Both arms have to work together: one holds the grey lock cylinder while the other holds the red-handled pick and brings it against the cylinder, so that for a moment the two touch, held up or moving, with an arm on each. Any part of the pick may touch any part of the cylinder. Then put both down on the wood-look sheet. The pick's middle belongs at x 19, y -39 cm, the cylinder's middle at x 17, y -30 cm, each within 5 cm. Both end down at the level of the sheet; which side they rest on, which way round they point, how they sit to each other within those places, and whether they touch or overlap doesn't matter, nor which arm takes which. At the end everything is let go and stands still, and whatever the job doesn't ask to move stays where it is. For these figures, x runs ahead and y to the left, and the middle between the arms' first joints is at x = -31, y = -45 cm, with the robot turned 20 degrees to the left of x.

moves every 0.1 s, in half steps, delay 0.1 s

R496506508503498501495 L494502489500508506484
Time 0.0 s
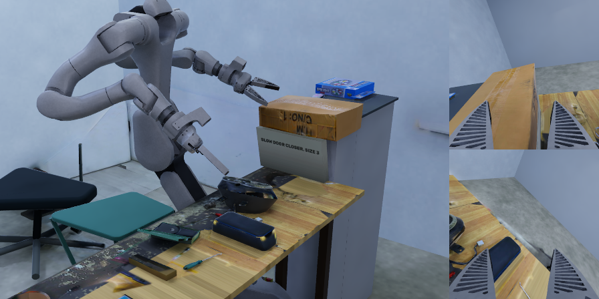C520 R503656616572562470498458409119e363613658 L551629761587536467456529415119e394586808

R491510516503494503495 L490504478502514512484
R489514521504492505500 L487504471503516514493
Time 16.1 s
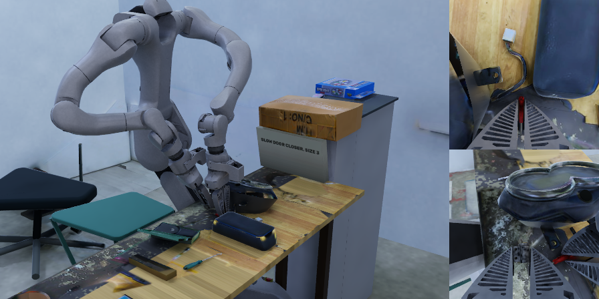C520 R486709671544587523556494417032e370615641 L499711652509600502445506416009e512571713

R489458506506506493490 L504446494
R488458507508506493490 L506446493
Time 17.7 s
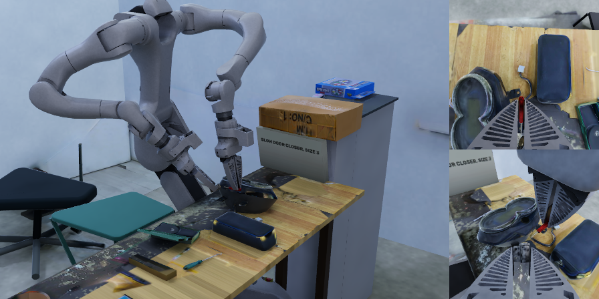C520 R492688661568572514522498402032e354604664 L512684651516598489441501420009e523547722

R511490494503508497490 L515486495495502498493e498472501
R510490492502508495490 L513486495
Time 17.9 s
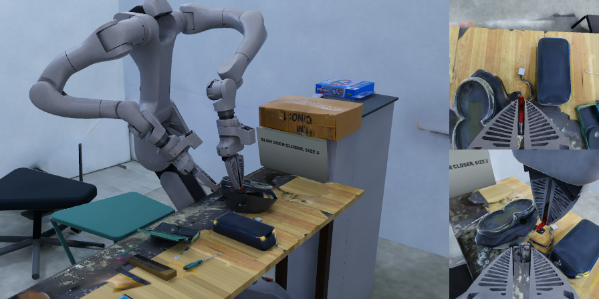C520 R492687660569572513519499402032e354604665 L513683651517598487440500420009e523545722

R508492497503504497490 L503492497
L494498500
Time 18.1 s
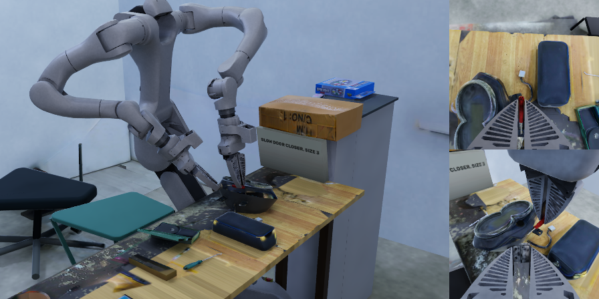C520 R493686660570571512518500402032e354604666 L514682650517598487440500420009e523543722

L490502502
L490502502
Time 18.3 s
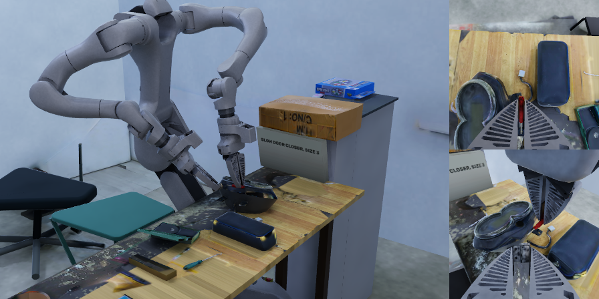C520 R493686660570571512518500402032e354604666 L513682651517598487440500420009e523543722

L490502502
L490502502
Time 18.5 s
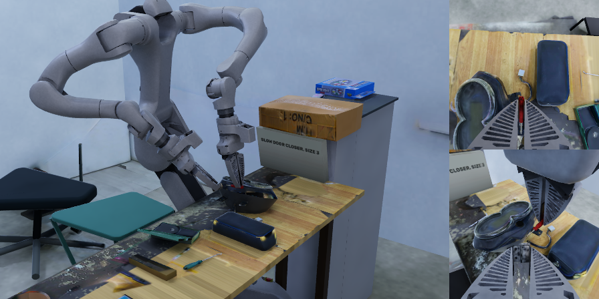C520 R493686660570571512518500402032e354604666 L513682650517598486440500420009e523543722

L489504504
L489504504
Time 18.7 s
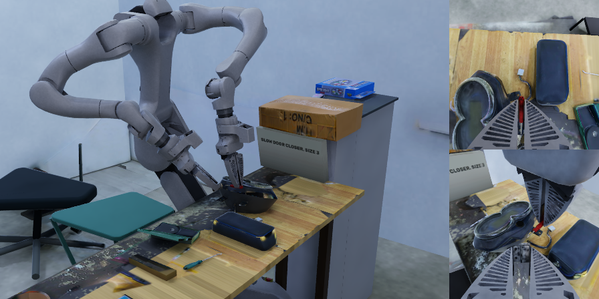C520 R493686660570571512518500402032e354604666 L512682651517598486440499420009e523544722

L491504503
L490502502
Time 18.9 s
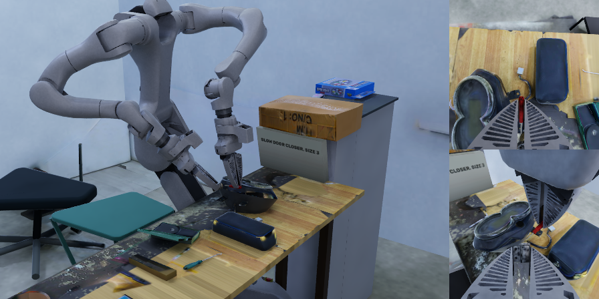C520 R493686660570571512518500402032e354604666 L511682651517598486440499420009e523544722

L490502502
L488504502
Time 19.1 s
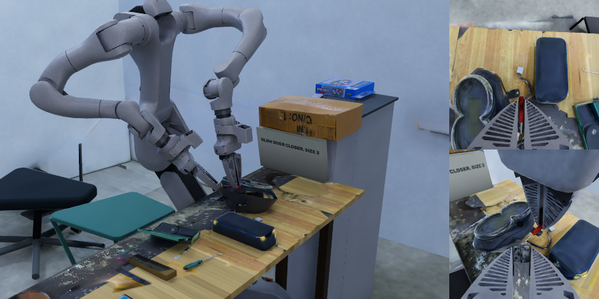C520 R493686660570571513518500402032e354604666 L510682651517598486440500420009e523544722

L488504502
L492502503
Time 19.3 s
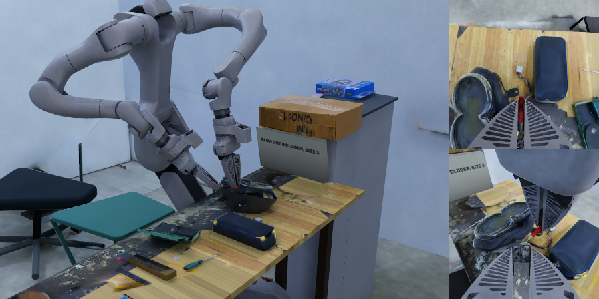C520 R493686660570571513518500402032e354604666 L509683651517598487440500420009e523544722

L496502501e497492497
hold
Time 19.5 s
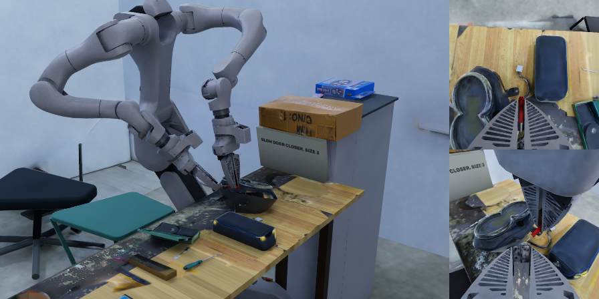C520 R493686660570571513517500402032e354604666 L509683652517598487440500420009e522544721

L497498497
L497498497
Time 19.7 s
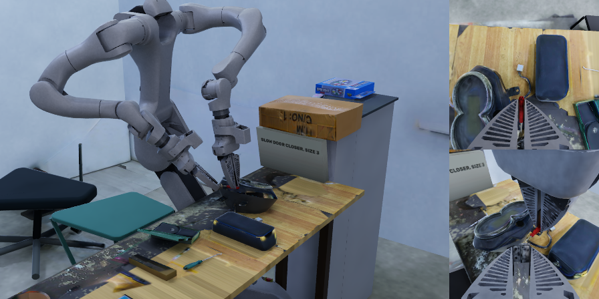C520 R493686660570571513517500402032e354604666 L509683652518598487440500420009e522544721

L497498497
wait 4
R503496501 L508500493497502499492
R503494501 L519500489
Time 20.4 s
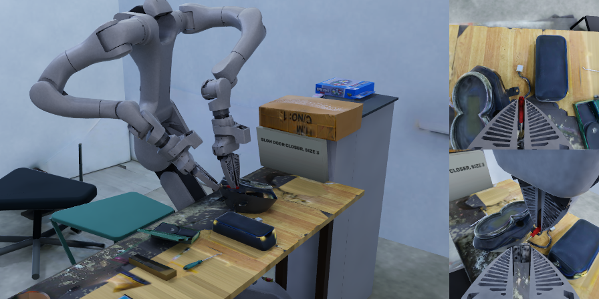C520 R493686660570571512517500402032e354604666 L509683651518597486440500420009e522543721

R503492501 L529500485
R502492499 L532500488
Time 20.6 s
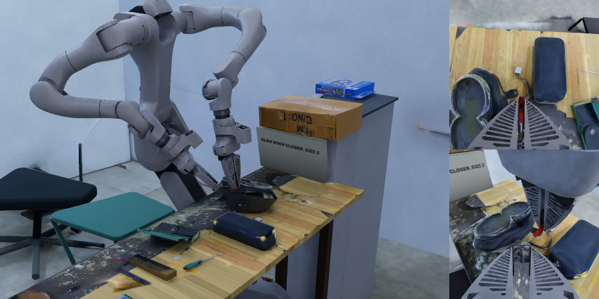C520 R494685660570570513518500402032e354604666 L511683649517597485440499420009e522543721

R499494498 L533502490501504497493
R500496500 L530504489501506497492
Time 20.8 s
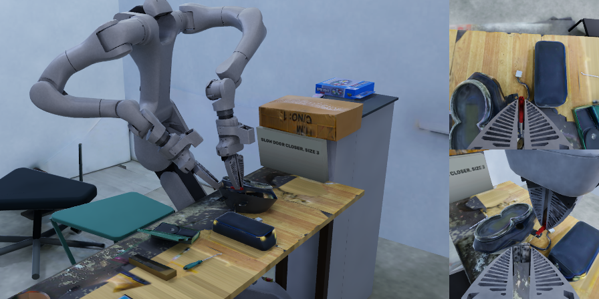C520 R494684660570570512518500402032e355604666 L514683648517597485439499421009e522543721

R500496500 L532504488501506497492
R500496500 L531506491501506497493
